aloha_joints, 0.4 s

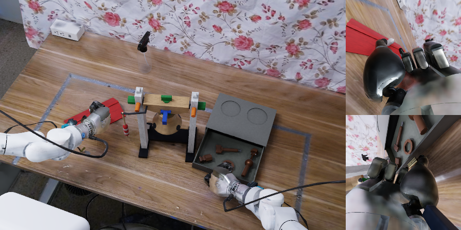R joints 25 -75 -128 -96 -91 -7 -33, 511 -250 25, 59 2 -80, -11 -99 -10, 54, tips -3 -140 241, -3 -206 242, 9 -149 145, 31 -152 138, 49 -153 126. L joints -6 72 104 -121 100 11 -38, 567 281 103, 57 67 -47, 76 -64 1, 48, tips -37 143 228, -36 201 226, -17 159 128, 3 162 122, 21 171 111. Camera -113 -283 1311, 53 19 -83, 33 -94 0
[-0.105, 1.257, 1.818, -2.114, 1.743, 0.185, -0.665, 0.50, -0.037, 0.143, 0.228, -0.036, 0.201, 0.226, -0.017, 0.159, 0.128, 0.003, 0.162, 0.122, 0.021, 0.171, 0.111, 0.431, -1.305, -2.238, -1.683, -1.582, -0.129, -0.580, 0.56, -0.003, -0.140, 0.241, -0.003, -0.206, 0.242, 0.009, -0.149, 0.145, 0.031, -0.152, 0.138, 0.049, -0.153, 0.126]

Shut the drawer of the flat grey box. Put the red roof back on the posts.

[-0.099, 1.233, 1.717, -1.995, 1.632, 0.113, -0.571, 0.53, -0.037, 0.143, 0.228, -0.036, 0.201, 0.226, -0.017, 0.159, 0.128, 0.003, 0.162, 0.122, 0.021, 0.171, 0.111, 0.482, -1.285, -2.311, -1.677, -1.562, -0.156, -0.581, 0.59, -0.003, -0.140, 0.241, -0.003, -0.206, 0.242, 0.009, -0.149, 0.145, 0.031, -0.152, 0.138, 0.049, -0.153, 0.126]
